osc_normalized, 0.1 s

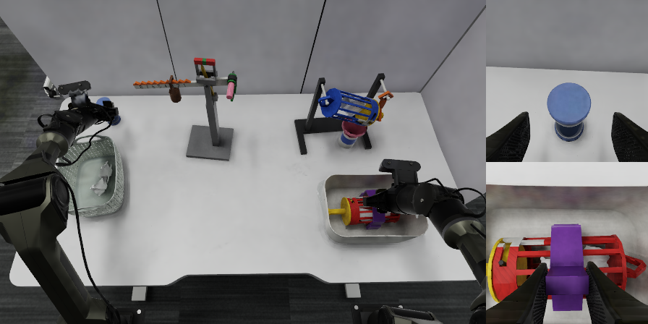R 279 -331 111, 38 2 -93, 4 -100 -1, 28. L 567 419 113, 76 4 -65, 5 -100 0, 63. Camera -1 11 857, 46 0 -89, -1 -100 0

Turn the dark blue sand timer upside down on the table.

[0.000, 0.000, 0.000, 0.000, 0.000, 0.000, 1.00, 0.025, 0.001, -0.021, 0.000, 0.000, 0.000, -0.29]
